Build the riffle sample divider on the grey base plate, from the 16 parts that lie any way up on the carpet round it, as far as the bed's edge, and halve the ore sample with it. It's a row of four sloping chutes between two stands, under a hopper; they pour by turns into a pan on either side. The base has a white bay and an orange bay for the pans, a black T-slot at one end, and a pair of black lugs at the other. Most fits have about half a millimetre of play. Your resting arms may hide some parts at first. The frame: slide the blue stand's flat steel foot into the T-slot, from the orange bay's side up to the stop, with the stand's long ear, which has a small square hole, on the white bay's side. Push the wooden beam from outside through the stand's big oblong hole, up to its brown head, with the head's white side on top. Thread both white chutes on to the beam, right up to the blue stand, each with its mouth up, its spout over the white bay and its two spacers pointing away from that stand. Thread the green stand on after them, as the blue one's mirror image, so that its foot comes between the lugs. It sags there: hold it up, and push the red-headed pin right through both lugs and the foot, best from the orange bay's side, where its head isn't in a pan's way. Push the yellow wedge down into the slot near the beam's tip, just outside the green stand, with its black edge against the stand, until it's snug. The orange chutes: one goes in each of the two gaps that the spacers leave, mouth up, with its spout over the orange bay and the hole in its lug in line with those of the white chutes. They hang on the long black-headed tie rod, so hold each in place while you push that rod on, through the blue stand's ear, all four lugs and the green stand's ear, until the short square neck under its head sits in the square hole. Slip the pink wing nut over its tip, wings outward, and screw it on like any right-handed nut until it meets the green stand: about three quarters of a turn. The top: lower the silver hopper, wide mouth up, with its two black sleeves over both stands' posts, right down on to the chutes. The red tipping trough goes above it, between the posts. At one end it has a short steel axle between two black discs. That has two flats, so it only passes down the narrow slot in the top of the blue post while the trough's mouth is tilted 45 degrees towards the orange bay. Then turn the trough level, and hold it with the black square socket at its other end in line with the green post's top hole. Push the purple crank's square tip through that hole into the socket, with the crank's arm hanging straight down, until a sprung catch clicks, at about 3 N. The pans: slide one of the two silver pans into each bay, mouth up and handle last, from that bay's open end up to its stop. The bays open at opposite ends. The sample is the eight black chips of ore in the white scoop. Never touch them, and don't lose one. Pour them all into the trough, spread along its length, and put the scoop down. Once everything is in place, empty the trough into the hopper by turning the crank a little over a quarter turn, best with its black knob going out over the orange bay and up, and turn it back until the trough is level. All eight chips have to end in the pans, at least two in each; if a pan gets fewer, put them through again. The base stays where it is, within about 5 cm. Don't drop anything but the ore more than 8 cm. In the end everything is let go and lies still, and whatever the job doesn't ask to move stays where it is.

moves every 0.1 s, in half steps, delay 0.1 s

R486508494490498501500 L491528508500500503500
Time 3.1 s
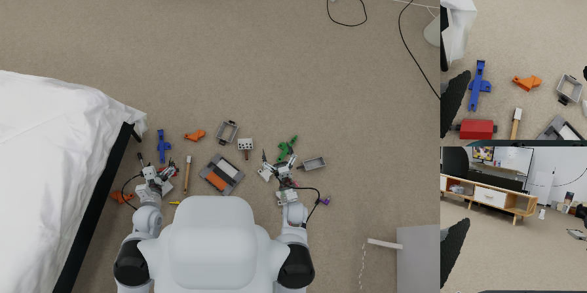C570 R555762350474482595595480523101e560765189 L434777337500544590596476512101e423756181

R472516488479494504500 L485556517503500506500
R462512483477492505500e562466472 L484574518501500507500e442496517
R464510485479492504500e578462478 L485576517500500506500e436496522
R458516482476490504500 L485576517500502508500
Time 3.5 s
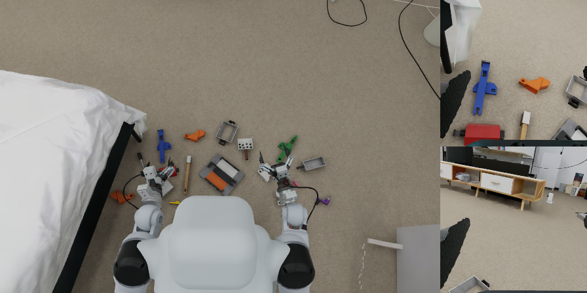C570 R550766348471497596595487529101e566761186 L431788341498541591597479512101e418756184

R461512482477492505500 L484574515500500508500
R462510483479492504500e540478493 L484574518501500507500
R462512483476492504500e547480497 L485574519503502506500
R462512483476492504500 L484574518500502506500e482514528
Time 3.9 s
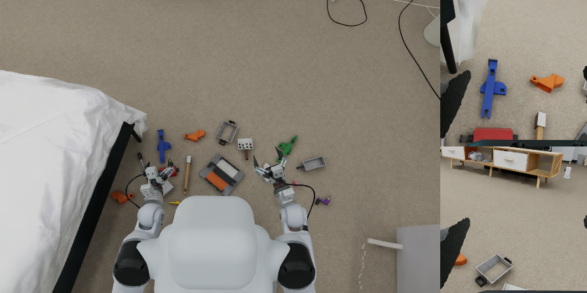C570 R543771345466514593594496535101e573757184 L427801345496539592598484511101e414759188

R462508483479492504500 L483574517498500507500e482514531
R464512485477492505500 L481574518501500507500
R464510485477492505500 L483574517501500507500
R464506488480492505500 L483574517501500507500
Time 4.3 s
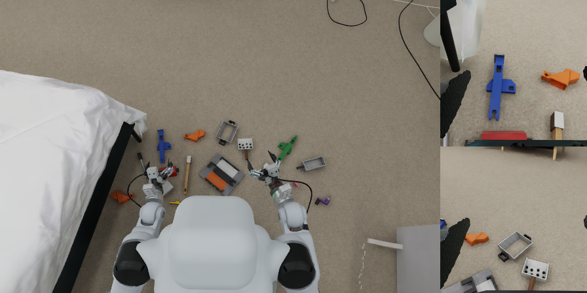C570 R536775341461529587592507539101e577757186 L424815349494538592599489511101e412762194

R462508486480492505500 L484574518501500507500
R464510488479492504500 L484576518501500507500
R464508488479492504500e536508535 L484574518501500507500
R465506489479492504500e541508541 L484574518501500507500
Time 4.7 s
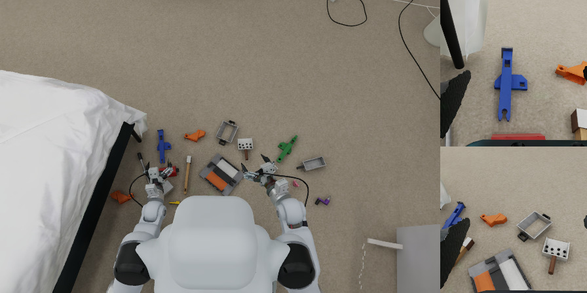C570 R529778338455542579589517542101e582758191 L420828353492535593599494511101e413767201

R464510488479492504500 L485574517500500506500e496520542
R465508489479494504500 L484574515500500506500e495518547
R465512486477492502500e645444589 L481574518500500508500
R465516484479488501500 L481574518500500508500
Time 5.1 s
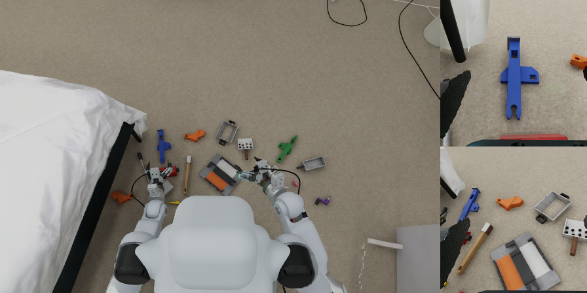C570 R522781335450553568587528541101e598754204 L416842357490533594599499511101e413770209

R458518482473488504500 L493546510
R454524480467490503500e590448624 L497520500
R457526483469488502500
R455526482467488503500
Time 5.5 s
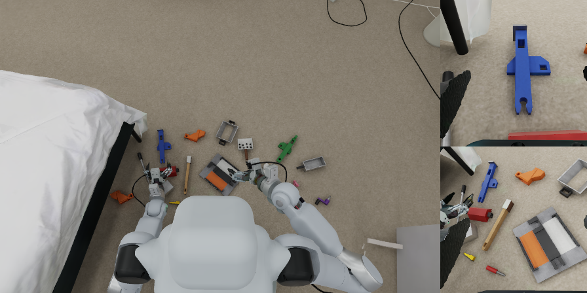C570 R512785330443564551582541540101e616745226 L415848358489533594599500511101e414772213

R461524485467490503500e530468607 Le486496505
R468520489474492502500e522470590 Le483496505
R478518494482494501500
R487512498490496501500
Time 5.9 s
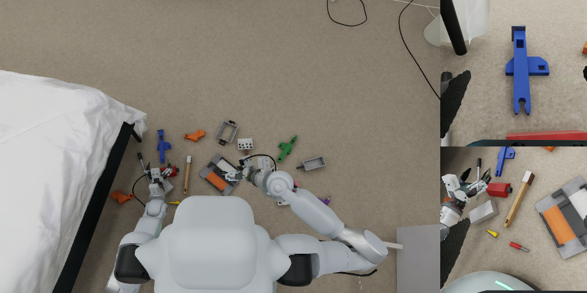C570 R505789326438571533578552535101e621740243 L415848358490533594599500511101e413772214

R489508500490498501500e506484536
R486508494487498501500e509480541
R490510498492496500500
R490510498492498500500
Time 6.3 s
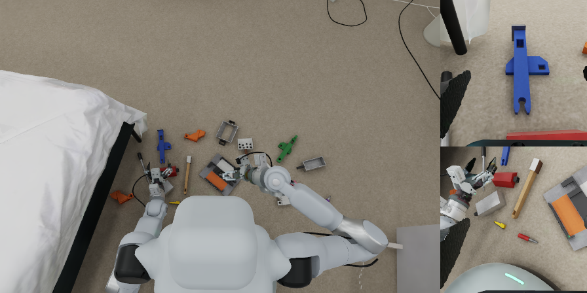C570 R502790325436572527577555533101e621738250 L415848358489533594599500511101e412772214

R489508497490498501500e503484530
R489506497491498503500e509476536
R494510500492498500500
R496506498
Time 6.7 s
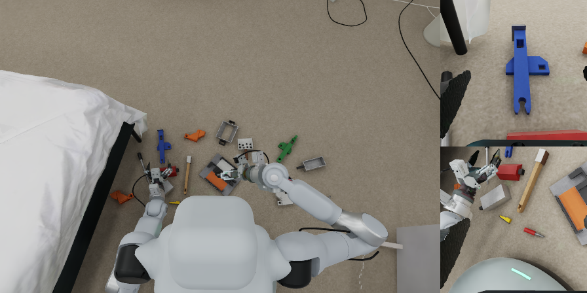C570 R499792323435573520575558530101e622737255 L415848358489533594599500511101e412772214

Re505484514
Re508482512 Le490498504
Le490498504
hold
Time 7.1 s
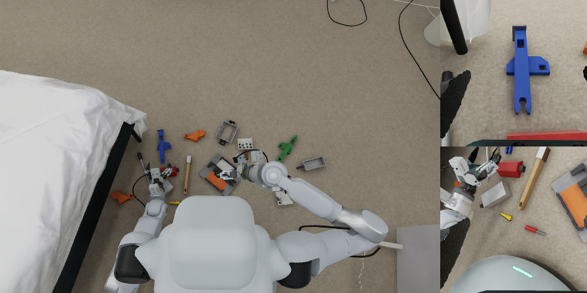C570 R499792323435573520575558530101e622735257 L415848358489533594599500511101e411772214

hold
hold
L500520506490500498460
L500540511480500497460
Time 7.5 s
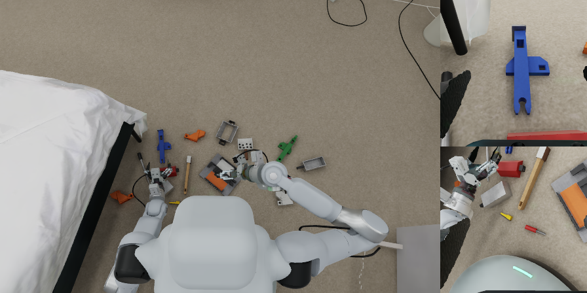C570 R499792323435573520575558530101e622735257 L415850358489536593599500511092e411772215

L500542517479500498460
L498542516479500498470
L500546514477500497483
L498546516476502498492
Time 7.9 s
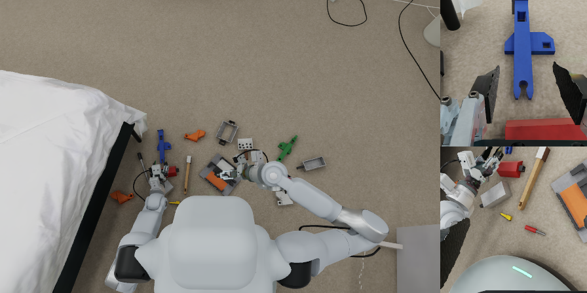C570 R499792323435573520575558530101e622735257 L415860361490551585599500512046e411773221

L498542521479502498500
L497536523484500498500
L498532518487500498500
L503522509493500498500
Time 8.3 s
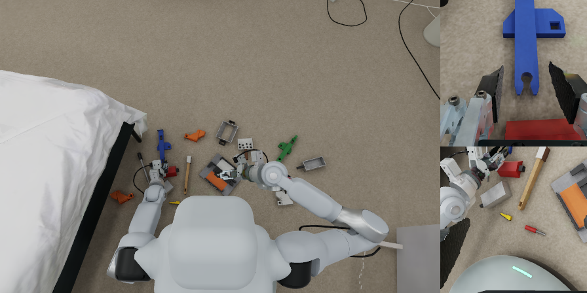C570 R499792323435573520575558530101e622735257 L414867364491562578599500511044e411775228

L500514511
L501516513
L500512514
L500510511
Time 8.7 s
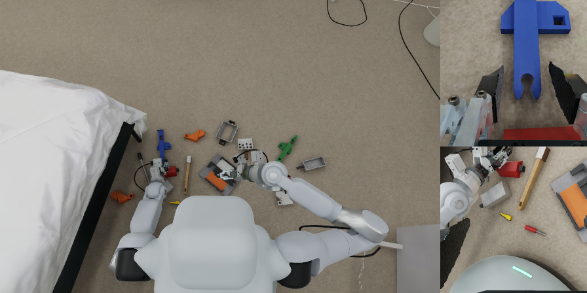C570 R499792323435573520575558530101e622735257 L414870367491563577599500511044e412776232

L500508508
L500508508
L501510510
L501510510
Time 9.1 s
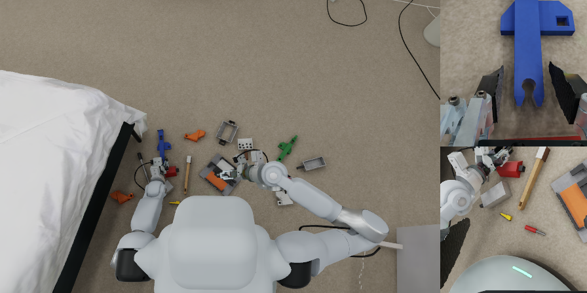C570 R499792323435573520575558530101e622735257 L414872369491563577599500511044e413776234

L500506506
hold
hold
hold
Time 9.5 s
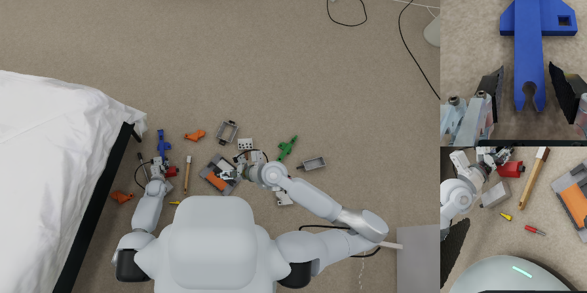C570 R499792323435573520575558530101e622735257 L414873369491563577599500511044e413777236

L501498501500500500469
L500500500499500501469
L500500500499500501478
L500498500500500500488
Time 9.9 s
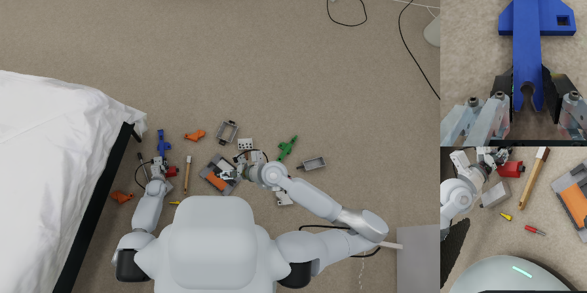C570 R499792323435573520575558530101e622735257 L414873370491563577599500511026e413776235

L500498500500500500488
L500498500500500500488
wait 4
L499482501
L499466501
L498444504
L500430506
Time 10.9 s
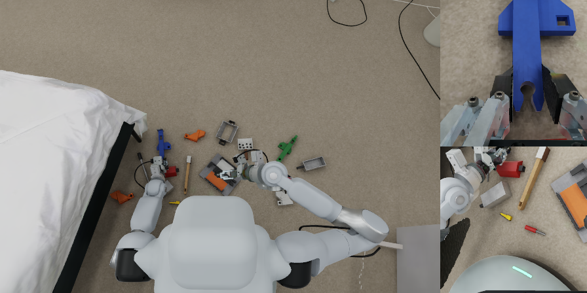C570 R499792323435573520575558530101e622735257 L414868369491564576599501511026e411776233

L500450506
L500478506
hold
hold
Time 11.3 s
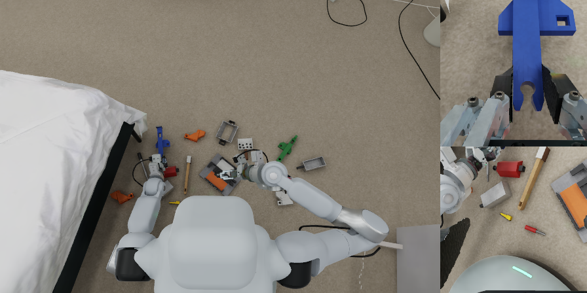C570 R499792323435573520575558530101e622735257 L415862369492563577599500511026e410775231

L497498503
L497498503
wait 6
R503528511504498504500 L506478506504502507490
R504556521508498509500 L514454512508506517490
R511576520505500509500 L525444515509508519490
R507574519505500509500e503494506 L528446521509508519490
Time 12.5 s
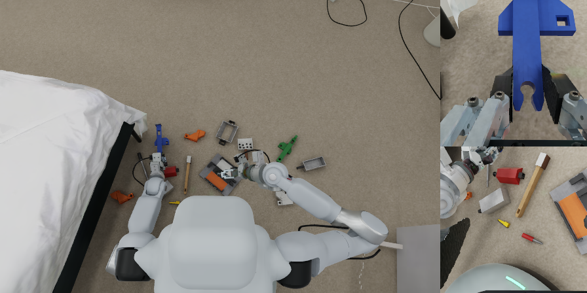C570 R499799328431568523572560535101e622736255 L415854372487559580599510509026e409775230

R508574523505500509500e501494516 L525446526512510522490
R512574522506498506500 L525446532512510522490
R511574523507500507500 L525446532512508522490
R507574521505500509500 L525444535511508523490
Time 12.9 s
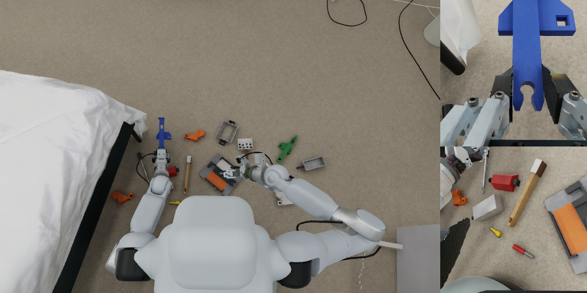C570 R500812333426562527567563540101e620738256 L418844377482549585597525505026e409775232

R508576520504500507500 L525448532509510521490
R509574524507500507500 L525446532512510522490
R508576523507500510500e476528512 L523446530514508523490
R511576520505500509500 L526448528512508522490
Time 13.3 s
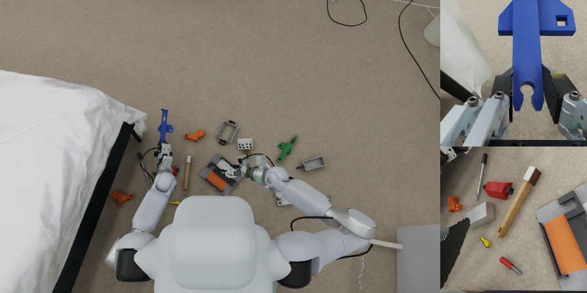C570 R501826338421554530561566544101e616744258 L422833384480539590591541503026e408775236

R511576523506500506500 L526446528512508522490
R509572527507500507500 L528442526512508522490
R509572527507500507500 L529444525512508522490
R512574527507500507500 L529442522515508522490
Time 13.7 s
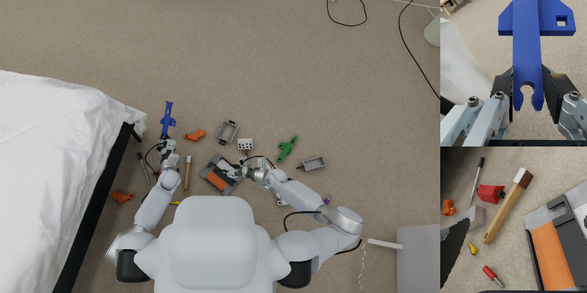C570 R502839343418547532557567548101e609751261 L426822389479528594584555503026e407774240

R511574529508500509500 L531442521515508522490
R512574527507500507500 L531444521514508520490
R511548514 L533440518515508522490
R508520506e486512497 L535434516516508523490
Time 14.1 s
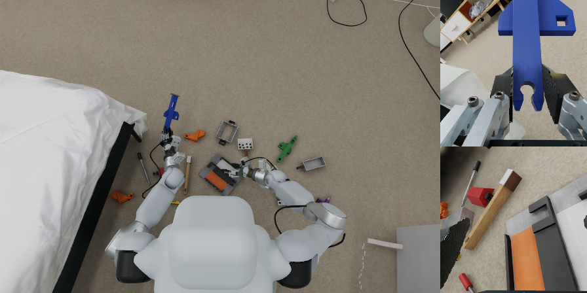C570 R503851347415541533553568551101e601758264 L431810393480514597574567505026e407774243

Re496506493 L535442514515508519490
L535440511517506517490
R497502497 L537436507518506519490
R497502497 L539438507515508519490
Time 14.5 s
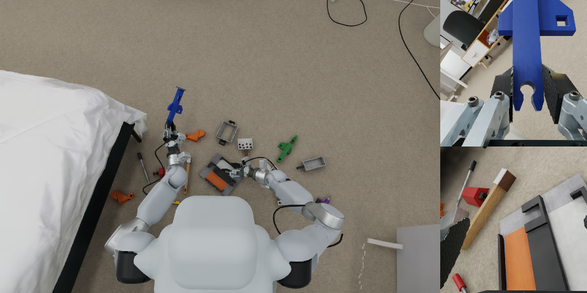C570 R504851348415541534553567552101e599759264 L437797396483500599564576511026e406773247

L541438502517508517490
L542436501519506517490
L545436501519506517490
L528462501510504510490
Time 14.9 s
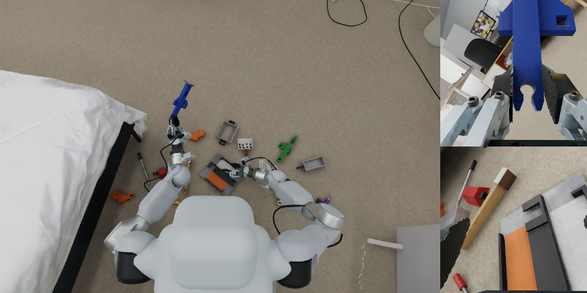C570 R503851348415541533553567552101e599759264 L445784397489485598554582518026e405773250

L527462499510504510490
L535448497517506515490
L544434497521506516490
L528462498511504512490
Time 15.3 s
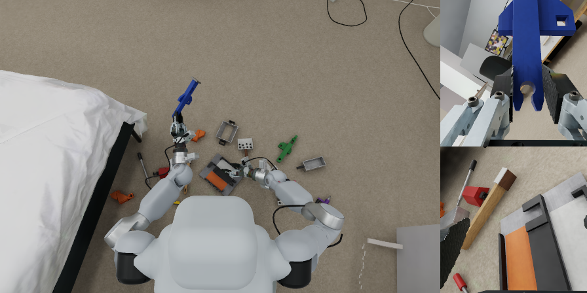C570 R503851348415541533553567552101e599759264 L451774396494474596547585526026e405772252

L528464495511504512490
L538450494518506516490e504500510
L544440494519506517490e507500513
L543446490518506516490
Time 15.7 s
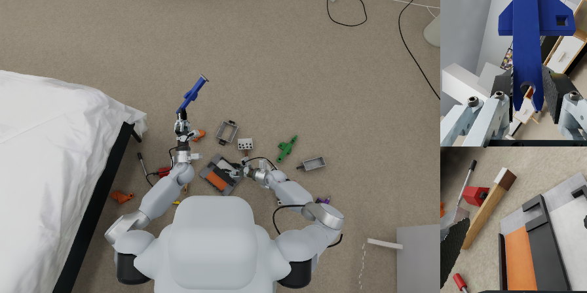C570 R503851348415541533553567552101e599759264 L458765396500464593538586533026e405772255

L547444486521508516490
L544448486519508515490
L544454483519508517490
L549452479521508519490
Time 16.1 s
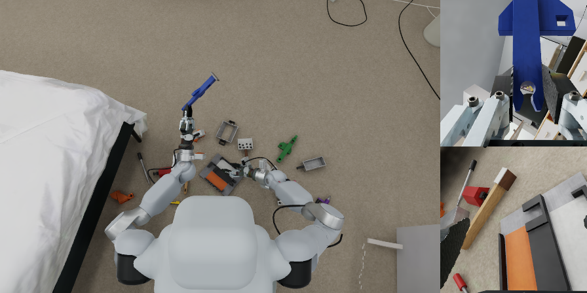C570 R503851348415541533553567552101e599759264 L467753393510451587530585544026e405771259

L543460481518506516490
L543462478519506515490e504500510
L547462472522508518490e504500510
L542468474519508515490
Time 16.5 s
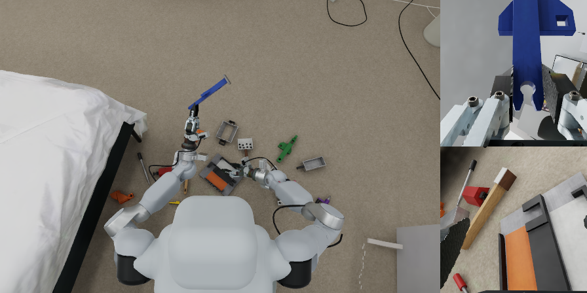C570 R503851348415541533553567552101e599759264 L476745388521441578522580555026e404770262

L542468474519508515490
L550468466522508518490
L543474470518506513490
L542476469517508515490
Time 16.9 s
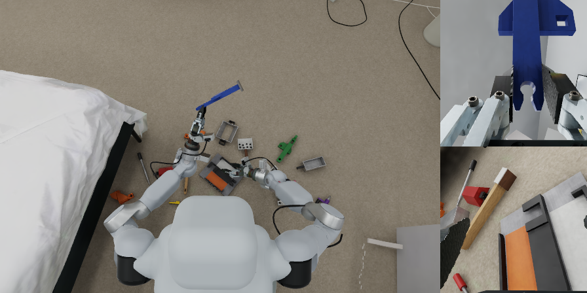C570 R503851348415541533553567552101e599759264 L485738382531433567517574565026e404769265

L545476463519508517490
L542476466519508515490e503500506
L525486479511504506490e510506499
L515490486507502504490
